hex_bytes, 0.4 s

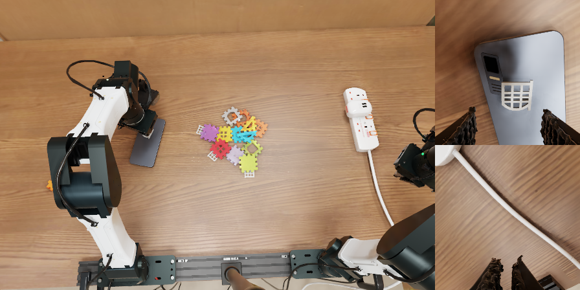R 451 764 186, -1 100 -2, 77 0 -64, 5. L -232 854 356, 0 100 6, 93 2 -37, 46. Camera 908, -1 94 33, 100 1 0

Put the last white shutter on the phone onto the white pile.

800800800800800800F157FC806805800800800765
